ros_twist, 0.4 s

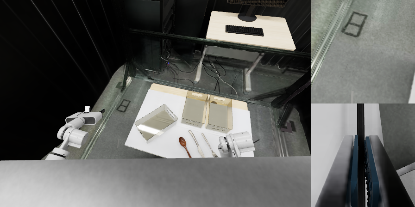R 171 -391 62, -18 -41 -89, -91 41 0, 4. L 523 411 132, 75 0 -67, 1 -100 1, 94. Base. Camera 60 -1 887, 56 2 -83, -1 -100 -3

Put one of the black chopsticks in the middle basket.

right_twist: {linear: {x: 0.194, y: 0.062, z: 0.053}, angular: {x: 0.00, y: 0.02, z: 1.07}}
right_gripper: {position: 0.000}
left_twist: {linear: {x: 0.000, y: 0.000, z: 0.000}, angular: {x: 0.00, y: 0.00, z: 0.00}}
left_gripper: {position: 0.094}
cmd_vel: {linear: {x: 0.000, y: 0.000}, angular: {z: 0.000}}
